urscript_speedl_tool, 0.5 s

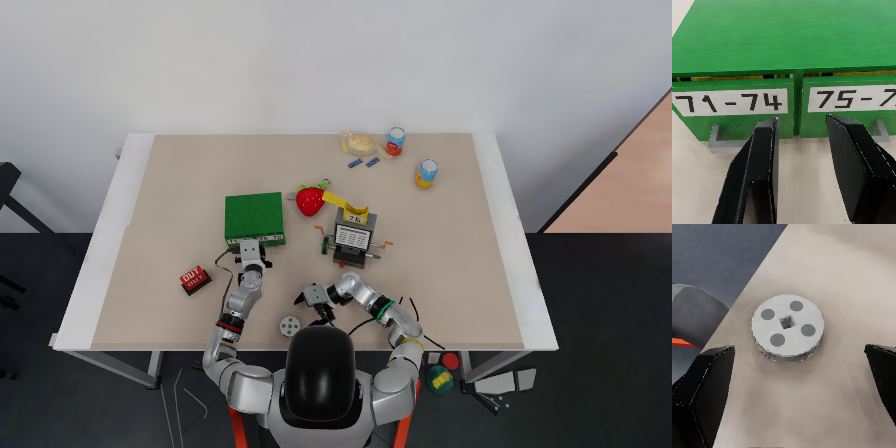R -69 1063 339, -78 52 -35, -40 1 92, 75. L -213 1041 536, -11 38 92, 99 1 11, 26. Camera 1107, 2 86 51, 100 -2 0

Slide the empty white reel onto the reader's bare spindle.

speedl(in_tool([-0.001, -0.004, 0.019, 0.07, -0.02, -0.06]), a=5) # right
rq_move(29) # right
speedl(in_tool([0.001, -0.001, 0.000, 0.00, 0.00, 0.00]), a=5) # left
rq_move(176) # left
